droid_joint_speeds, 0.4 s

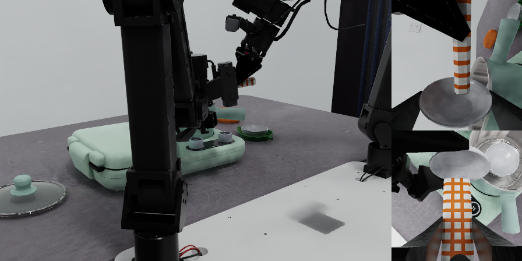R joints 48 78 76 -58 2 2, 231 -66 207, 34 33 -88, 70 -71 1, 33. L joints -50 87 27 61 -5 82, 284 -10 193, 69 -72 -2, -14 -11 -98, 77. Camera -440 593 361, 75 -61 -27, -63 -78 0

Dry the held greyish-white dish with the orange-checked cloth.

[0.01, 0.22, 0.17, 0.05, 0.01, 0.01, 0.76, 0.00, 0.00, 0.00, 0.00, -0.01, 0.00, 0.26]
